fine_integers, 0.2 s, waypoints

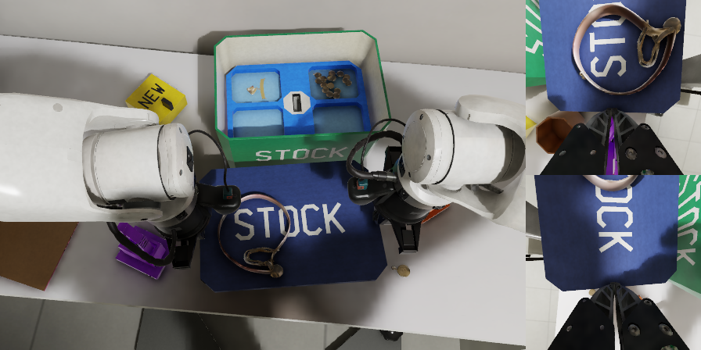R 324 -146 111, 0 12 -99, 99 12 2, 0. L 282 129 111, 2 -11 -99, -99 -15 0, 0. Camera 88 12 787, 39 4 -92, 9 -100 0
32430,-14556,11111,-20253,-22920,-1447,0,28156,12917,11052,23283,-19937,1391,0

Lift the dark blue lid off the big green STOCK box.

31754,-13909,3990,-19915,-22904,-1430,0,28227,12349,4287,23061,-19753,1680,0
